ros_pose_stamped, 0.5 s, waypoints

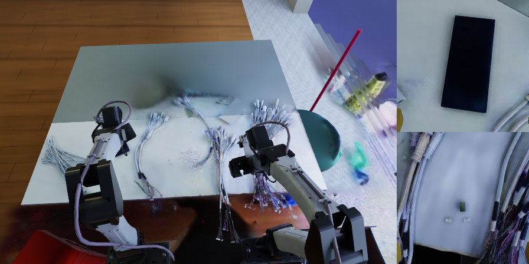R 267 -168 121, 35 8 -93, 21 -98 -1, 93. L 414 341 119, 50 34 -80, 55 -83 -1, 93. Camera -113 25 908, 57 -2 -82, -5 -100 -1
right_pose: {position: {x: 0.2667, y: -0.1680, z: 0.1211}, orientation: {x: -0.977, y: -0.105, z: -0.183, w: 0.023}}
right_gripper: {position: 0.0927}
left_pose: {position: {x: 0.4136, y: 0.3411, z: 0.1191}, orientation: {x: -0.909, y: -0.272, z: -0.301, w: 0.095}}
left_gripper: {position: 0.0926}

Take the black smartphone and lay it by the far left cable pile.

finished: true
